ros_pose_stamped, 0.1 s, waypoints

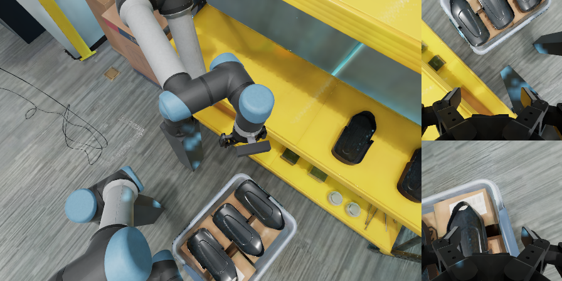R 548 -278 -13, 39 -1 -92, -39 -91 -16, 85. L 326 243 357, 1 -2 -100, -67 -74 1, 85. Camera 382 0 1082, -19 25 -95, 80 60 0
right_pose: {position: {x: 0.5481, y: -0.2776, z: -0.0134}, orientation: {x: -0.957, y: 0.212, z: -0.195, w: 0.039}}
right_gripper: {position: 0.0850}
left_pose: {position: {x: 0.3258, y: 0.2428, z: 0.3572}, orientation: {x: 0.933, y: -0.359, z: 0.006, w: 0.007}}
left_gripper: {position: 0.0849}

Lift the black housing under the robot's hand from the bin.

right_pose: {position: {x: 0.5380, y: -0.2660, z: -0.0454}, orientation: {x: -0.958, y: 0.197, z: -0.206, w: 0.041}}
left_pose: {position: {x: 0.3257, y: 0.2428, z: 0.3570}, orientation: {x: 0.933, y: -0.359, z: 0.006, w: 0.007}}
